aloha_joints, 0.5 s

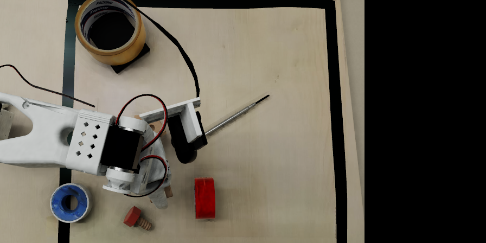R joints 13 29 -31 91 -58, 244 -61 70, 4 -1 -100, -29 96 -2, 61. Camera 286 -73 549, -1 14 -99, 100 1 -1
[0.223, 0.501, -0.549, 1.587, -1.005, 0.53]

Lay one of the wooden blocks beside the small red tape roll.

[0.184, 0.855, -0.908, 1.581, -1.318, 0.18]
